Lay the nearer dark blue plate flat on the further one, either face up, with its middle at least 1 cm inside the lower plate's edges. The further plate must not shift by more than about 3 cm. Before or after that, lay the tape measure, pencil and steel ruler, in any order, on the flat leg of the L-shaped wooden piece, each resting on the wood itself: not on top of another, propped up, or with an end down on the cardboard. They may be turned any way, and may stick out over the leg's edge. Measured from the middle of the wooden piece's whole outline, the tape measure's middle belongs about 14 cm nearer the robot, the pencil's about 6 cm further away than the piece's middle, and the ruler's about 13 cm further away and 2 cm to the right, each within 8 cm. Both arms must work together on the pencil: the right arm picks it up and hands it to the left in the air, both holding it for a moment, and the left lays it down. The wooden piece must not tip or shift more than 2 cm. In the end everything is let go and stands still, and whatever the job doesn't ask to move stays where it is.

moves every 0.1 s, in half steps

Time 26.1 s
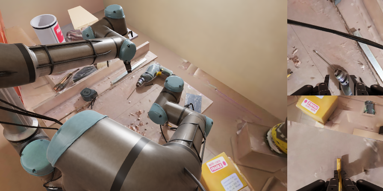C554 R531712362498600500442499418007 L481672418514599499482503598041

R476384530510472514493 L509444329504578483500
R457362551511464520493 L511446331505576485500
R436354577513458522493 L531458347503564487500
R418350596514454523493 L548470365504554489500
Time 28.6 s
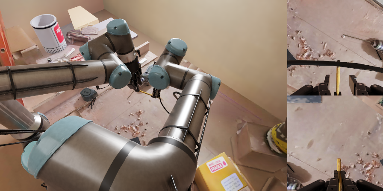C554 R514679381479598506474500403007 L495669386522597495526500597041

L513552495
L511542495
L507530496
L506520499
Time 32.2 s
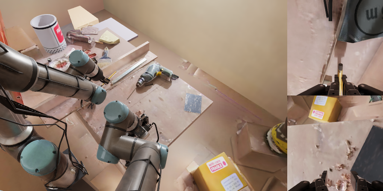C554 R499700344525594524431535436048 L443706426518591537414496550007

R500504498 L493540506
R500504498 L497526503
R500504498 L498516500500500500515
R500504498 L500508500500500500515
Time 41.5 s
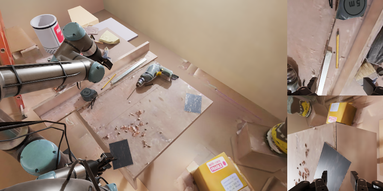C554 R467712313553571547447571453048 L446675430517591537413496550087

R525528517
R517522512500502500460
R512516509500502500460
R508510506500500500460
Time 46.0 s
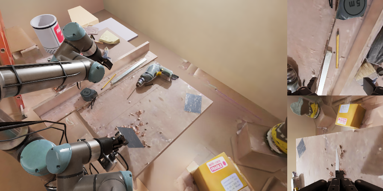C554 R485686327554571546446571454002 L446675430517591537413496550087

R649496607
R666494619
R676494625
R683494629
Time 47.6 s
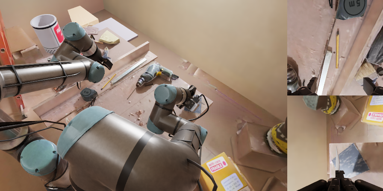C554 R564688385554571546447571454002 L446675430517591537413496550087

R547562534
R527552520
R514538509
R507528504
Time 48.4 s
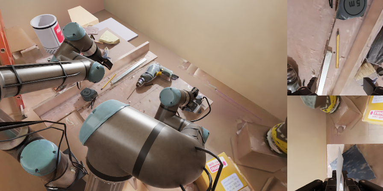C554 R569696388554570546447571454020 L446675430517591537413496550087

R484552485498500500513
R482556486
R482558484
R482558484
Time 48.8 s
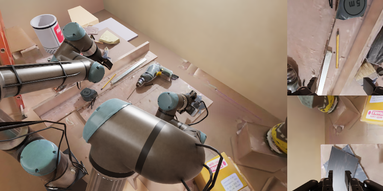C554 R567702387554571546447571454026 L446675430517591537413496550087

R477552481
R472544478
R466532471
R462524468
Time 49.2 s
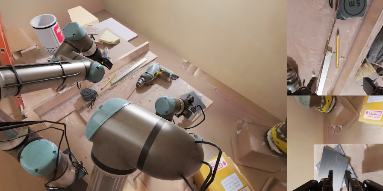C554 R565707385554571546447571454026 L446675430517591537413496550087

R454506462
R449488457
R446444455502500500540
R446410455502500500540
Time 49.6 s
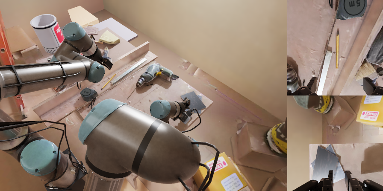C554 R559706379554571546447571454026 L446675430517591537413496550087

R451388458500500500540
R453378460500500500540
R464394468500500500540
R471414474500500500533
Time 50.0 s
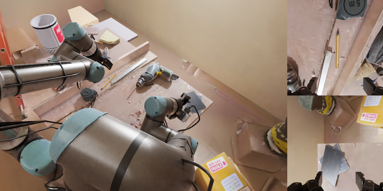C554 R554692375554571546447571454067 L446675430517591537413496550087

R481444482500500500521
R487468489500500500522
R492484494500500500513
R495494497
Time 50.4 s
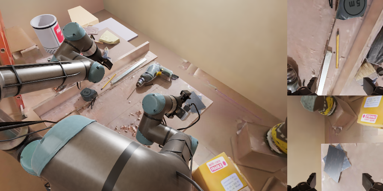C554 R552687374554570546447571454088 L446675430517591537413496550087

R497498497
hold
hold
hold
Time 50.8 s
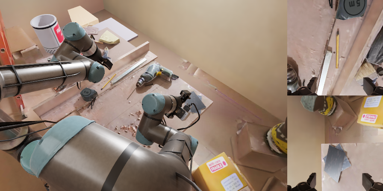C554 R552686373554570546447571454087 L446675430517591537413496550087

hold
hold
hold
hold
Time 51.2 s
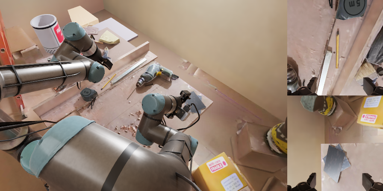C554 R552686373554571546447571454087 L446675430517591537413496550087

hold
hold
hold
hold
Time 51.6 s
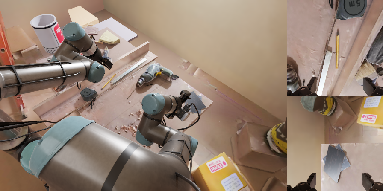C554 R552686373554571546447571454087 L446675430517591537413496550087

done
